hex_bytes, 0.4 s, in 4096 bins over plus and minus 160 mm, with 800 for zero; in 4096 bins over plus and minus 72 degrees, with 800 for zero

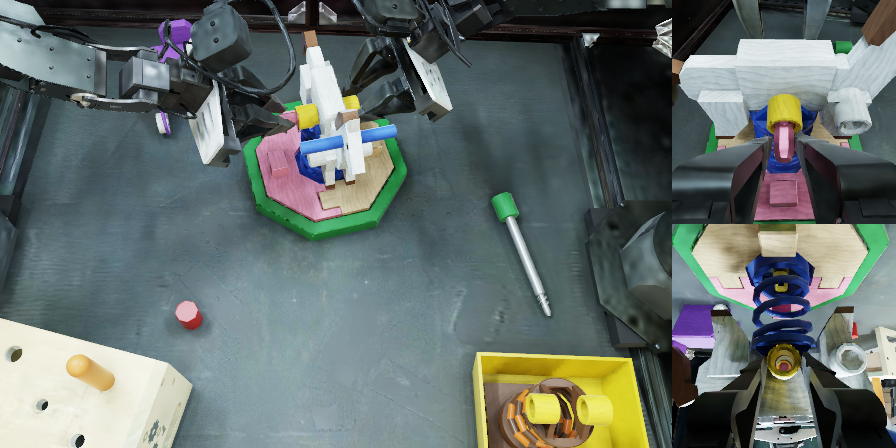R 45 557 431, -72 67 -20, 27 0 -96, 28. L -40 554 409, 82 53 22, 25 2 -97, 14. Camera 699, 4 90 44, 100 -5 0

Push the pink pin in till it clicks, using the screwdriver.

800805800800800800FFF7EF7F47FE8048007FAFFF
